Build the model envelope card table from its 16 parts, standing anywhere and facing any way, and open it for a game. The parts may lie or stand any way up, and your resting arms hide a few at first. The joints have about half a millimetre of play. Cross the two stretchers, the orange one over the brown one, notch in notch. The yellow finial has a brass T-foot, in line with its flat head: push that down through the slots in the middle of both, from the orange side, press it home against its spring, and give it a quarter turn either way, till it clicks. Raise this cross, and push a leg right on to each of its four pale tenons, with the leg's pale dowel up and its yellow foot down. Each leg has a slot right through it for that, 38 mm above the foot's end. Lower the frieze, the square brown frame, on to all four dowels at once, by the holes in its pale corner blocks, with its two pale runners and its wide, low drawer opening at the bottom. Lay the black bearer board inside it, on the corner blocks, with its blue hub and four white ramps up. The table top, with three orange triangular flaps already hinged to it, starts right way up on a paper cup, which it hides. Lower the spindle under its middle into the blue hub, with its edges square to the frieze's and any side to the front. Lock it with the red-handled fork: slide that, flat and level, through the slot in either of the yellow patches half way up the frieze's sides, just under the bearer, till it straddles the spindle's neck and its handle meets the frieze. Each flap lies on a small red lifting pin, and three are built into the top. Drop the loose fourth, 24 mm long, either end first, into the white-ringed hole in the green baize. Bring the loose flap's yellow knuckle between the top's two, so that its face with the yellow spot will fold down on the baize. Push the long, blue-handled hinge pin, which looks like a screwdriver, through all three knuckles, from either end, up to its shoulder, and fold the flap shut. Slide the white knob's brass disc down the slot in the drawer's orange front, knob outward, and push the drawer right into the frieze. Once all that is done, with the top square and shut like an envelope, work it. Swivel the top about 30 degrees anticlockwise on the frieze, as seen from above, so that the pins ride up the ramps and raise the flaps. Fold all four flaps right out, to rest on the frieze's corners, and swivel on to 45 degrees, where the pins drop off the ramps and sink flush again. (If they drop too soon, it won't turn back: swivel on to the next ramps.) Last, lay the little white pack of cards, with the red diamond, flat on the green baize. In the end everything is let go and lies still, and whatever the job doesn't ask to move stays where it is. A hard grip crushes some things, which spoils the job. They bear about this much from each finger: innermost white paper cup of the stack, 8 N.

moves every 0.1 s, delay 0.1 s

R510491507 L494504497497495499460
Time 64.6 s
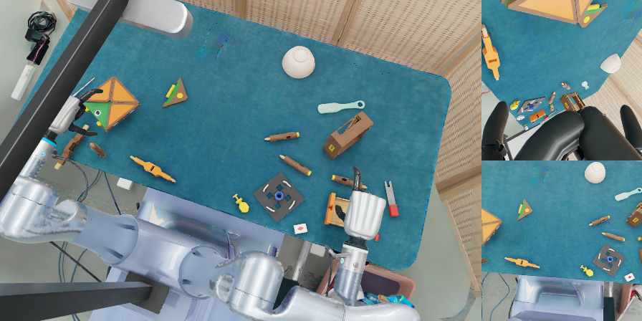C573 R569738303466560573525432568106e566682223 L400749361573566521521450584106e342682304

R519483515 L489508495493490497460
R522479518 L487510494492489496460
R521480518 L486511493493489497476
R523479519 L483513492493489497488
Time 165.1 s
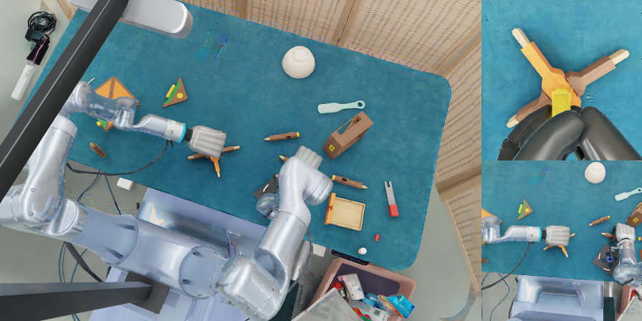C573 R545804340459587527555500583015e538698297 L479795351501600500593499464015e409692345

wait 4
L500502500
L500504500
L500503500
L499503499
L498503499500497501490
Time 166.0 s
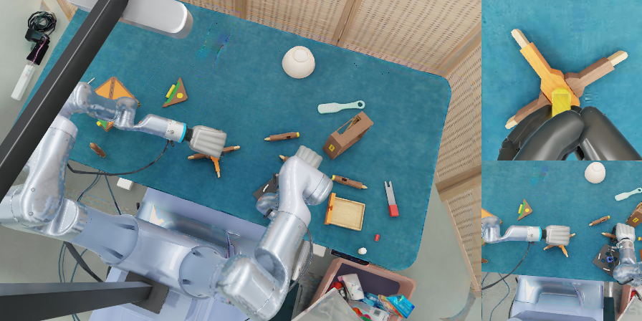C573 R545804340459587527555500583015e538697297 L479795351502600500593498464015e408692345

L498503499500494501490
L498503499500489501490
L498503499499485501490
L497503499498483502490
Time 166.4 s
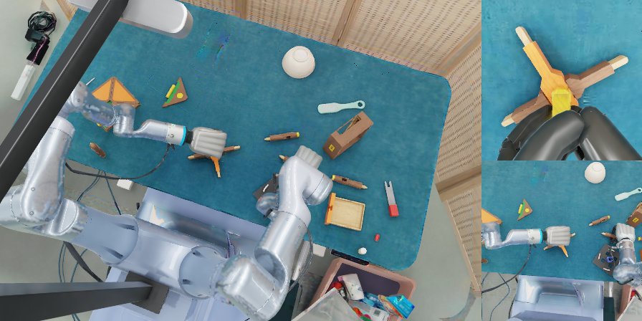C573 R545804340459587527555500583015e538697297 L480795351503600502597498476015e405693345

L497503499498484502490
L497503499497484501490
L497503499498483500490
L497503498498483500490
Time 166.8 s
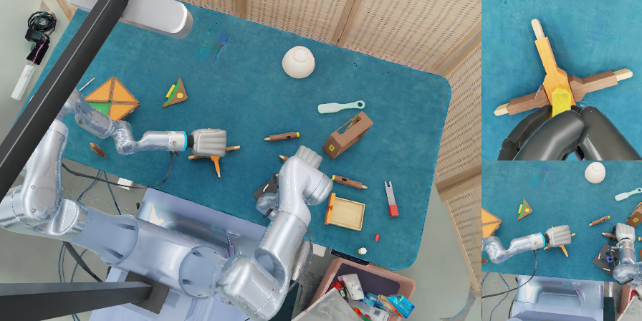C573 R545804340459587527555500583015e538697297 L479795351502600503600498496015e401696344

L497503498497483500490
L498503498497484501490
L498503498498484501490
L498503498498484500490
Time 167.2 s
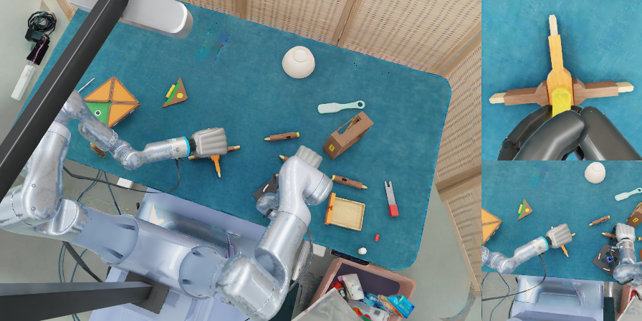C573 R545804340459587527555500583015e538697297 L479795352501600503598498518015e402701343

L498503497498484500490
L499501497498490501490
L499499497498496501490
L499500498
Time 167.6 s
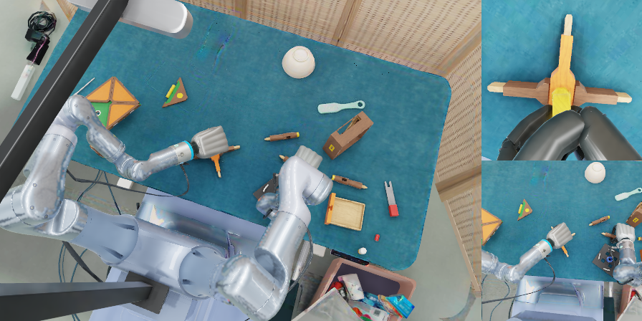C573 R545804340459587527555500583015e538697297 L478795351501600501595499532015e404704341

hold
hold
hold
R500488500 L500489500
R500477500 L500477500
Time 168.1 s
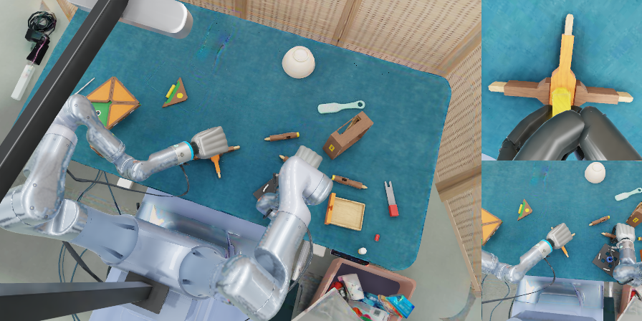C573 R545802339459587526555501583015e539695297 L478794350500600500595500532015e404701342

R497465503502498504490 L498462499501504499490
R493461504503496509490 L495455497501508499490
R489463506503494514490 L487453494501514500490
R485468507503494517490 L482452491501517500490
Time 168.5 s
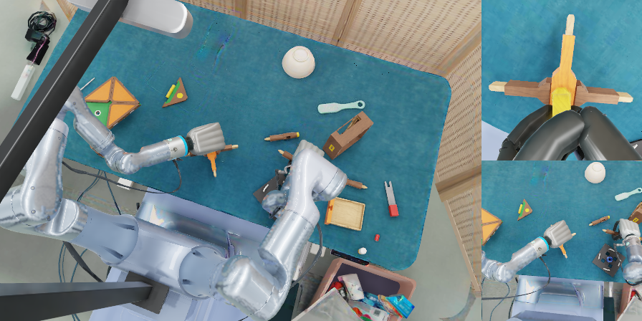C573 R541788342447580527550504586015e544683296 L476778348501600500598499521015e398687345

R485473506503494517490 L477457490501519500490
R484475507503494517490 L476461490502519500490
R484477507503493517490 L477465490502519501490
R484478508503493517490 L480466489502519500490
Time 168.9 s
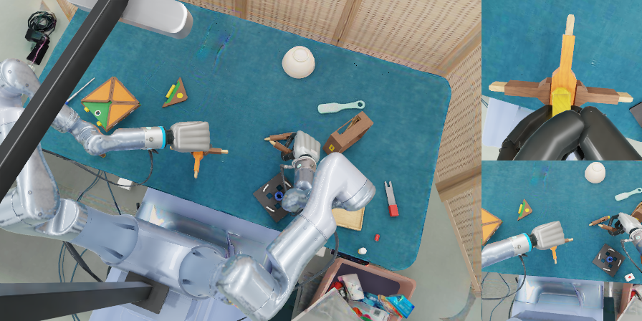C573 R533778345426562524539512591015e553673288 L467762342502600498600498496015e383668342

R484479508503494517490 L482468487503520500490
R484480509503494516490 L484470484505520501490
R483481509504493516490 L494470481505522501490e508458487
R483482509504493516490e515514478 L503470478505522500490
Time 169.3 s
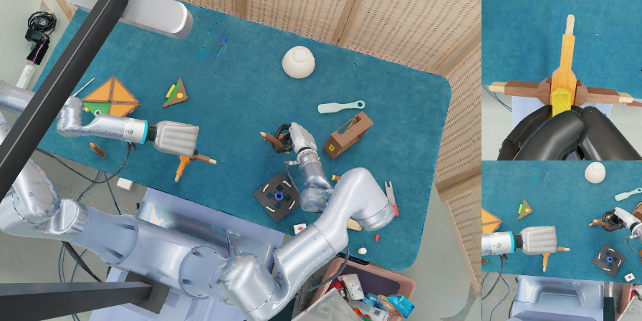C573 R524769349410539519527516595015e559673280 L462750334501600497596498471015e375655336

R485485508503494515490 L517477480505518499490
R485486507503494514490 L526484481503514499490
R488491505503495509490 L523490486501509500490
R486490505503495510490 L512495493501505500490
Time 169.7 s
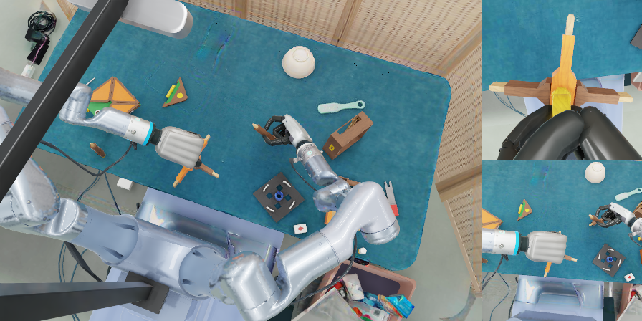C573 R518763352403520513516516597015e562678276 L470743327501600500588499453015e382647335

R480486506503494516490 L503499498
R477486506505492516490
R476487505505492516490
R475487504504492517490
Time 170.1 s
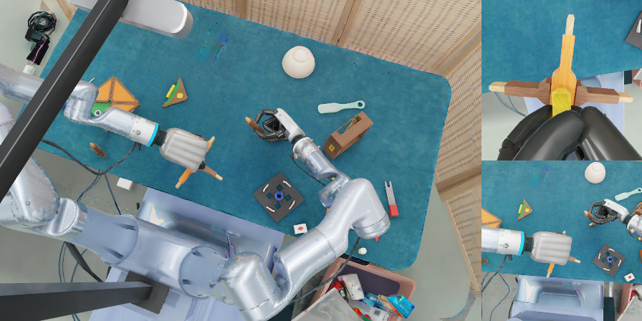C573 R509756355400495505504514599015e559685280 L470743327501600501588500452015e384646335

R475487503504492517490
R474487501504492517490
R473488500504493517490
R472489496504493517490
